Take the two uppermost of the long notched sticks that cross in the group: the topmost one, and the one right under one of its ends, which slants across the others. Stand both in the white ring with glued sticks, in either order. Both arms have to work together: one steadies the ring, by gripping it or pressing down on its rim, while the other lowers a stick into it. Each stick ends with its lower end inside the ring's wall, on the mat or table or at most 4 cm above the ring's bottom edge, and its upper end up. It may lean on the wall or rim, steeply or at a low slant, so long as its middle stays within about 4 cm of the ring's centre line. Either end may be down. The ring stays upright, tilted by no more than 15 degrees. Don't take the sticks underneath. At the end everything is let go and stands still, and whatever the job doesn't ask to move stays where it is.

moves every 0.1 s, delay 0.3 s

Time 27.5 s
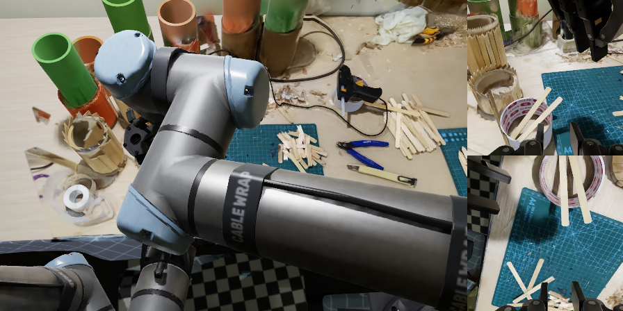C567 R498657319532595507462506592026 L482666297509554583599500489030

hold
hold
hold
hold
hold
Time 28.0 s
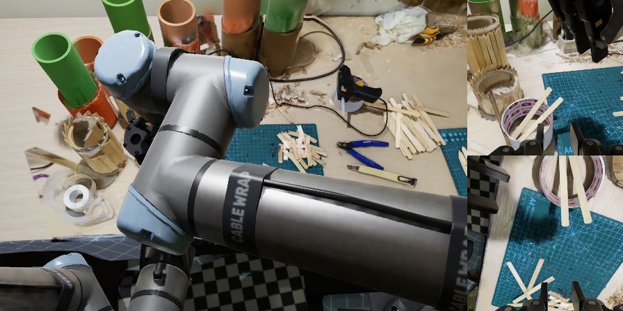C567 R498657319532595507462506592026 L482665297509554583599500489030

hold
hold
hold
hold
hold
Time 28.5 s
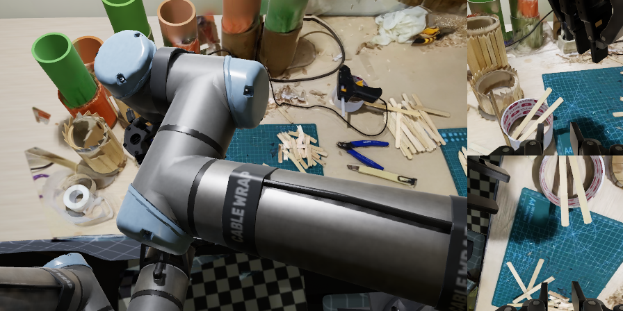C567 R498657319532595507462506592026 L482665297509554584599500490030

hold
hold
hold
hold
hold
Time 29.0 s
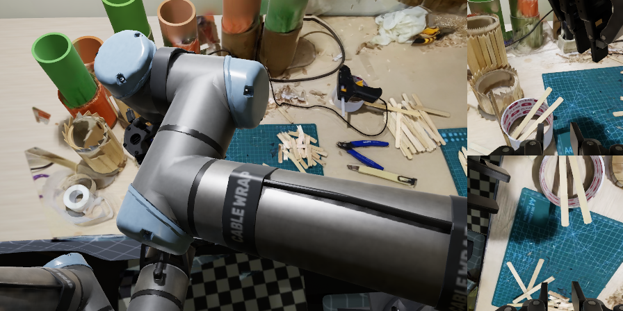C567 R498657319532595507462506592026 L482665297509554583599500489030

done
